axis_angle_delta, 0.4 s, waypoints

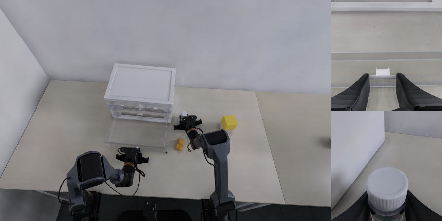R 477 -154 34, 89 27 -36, 29 -96 0, 37. L 253 103 39, 82 -4 -56, -5 -100 -1, 29. Camera -105 -49 1016, 53 0 -84, 5 -100 3

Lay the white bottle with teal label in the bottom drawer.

right position: -0.8 -0.6 5.1; rotation: 0.70 0.66 -0.27 4.4; gripper: 2.5
left rotation: 0.18 -0.85 0.49 0.1; gripper: 1.8
